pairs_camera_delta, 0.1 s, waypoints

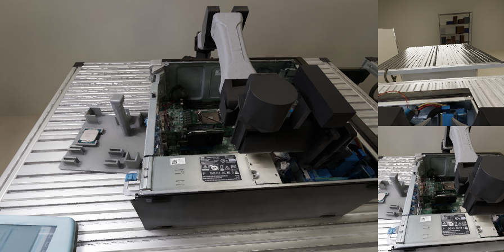R 271 38 350, 100 -3 4, 5 77 -64, 30. Camera 451, 2 -69 -73

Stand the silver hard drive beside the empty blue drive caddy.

position x=+0 y=-1 z=-4 rotation rx=-0.8 ry=+0.8 rz=+0.8 grip=-1
